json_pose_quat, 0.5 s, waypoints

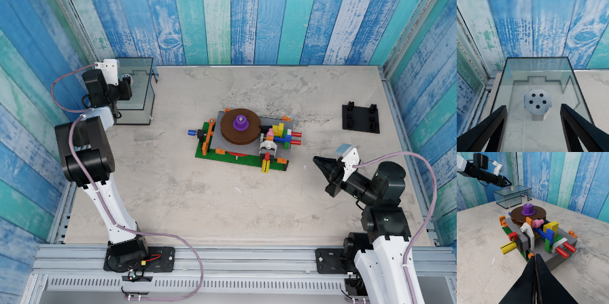R 218 -190 211, 69 70 -19, 71 -70 -1, 0. L 565 426 145, 93 1 -38, 1 -100 0, 55. Camera -177 29 949, 49 2 -87, 2 -100 -2
{"right": {"position": [0.218, -0.190, 0.211], "rotation": [0.248, -0.711, -0.295, -0.588], "gripper": 0.000}, "left": {"position": [0.565, 0.426, 0.145], "rotation": [0.003, -0.829, -0.002, -0.559], "gripper": 0.055}}

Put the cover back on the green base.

{"left": {"position": [0.588, 0.424, 0.116], "rotation": [-0.009, -0.832, -0.007, -0.554], "gripper": 0.056}}
